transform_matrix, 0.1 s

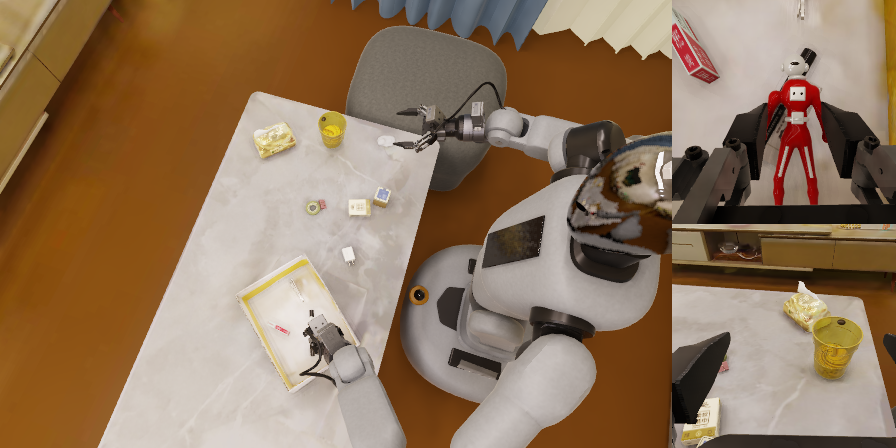R 381 -352 264, 95 14 -28, 14 -99 -1, 98. L 434 233 63, 40 -28 -87, -64 -77 -5, 38. Camera 361 324 1360, 8 -30 -95, -96 -29 1
right matrix: 0.275 0.143 0.951 0.381 0.034 -0.990 0.139 -0.352 0.961 -0.006 -0.277 0.264; gripper: 0.098
left matrix: 0.656 -0.640 0.399 0.434 -0.579 -0.767 -0.277 0.233 0.483 -0.049 -0.874 0.063; gripper: 0.038

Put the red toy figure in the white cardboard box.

left matrix: 0.655 -0.637 0.405 0.437 -0.579 -0.769 -0.272 0.234 0.485 -0.056 -0.873 0.053; gripper: 0.000
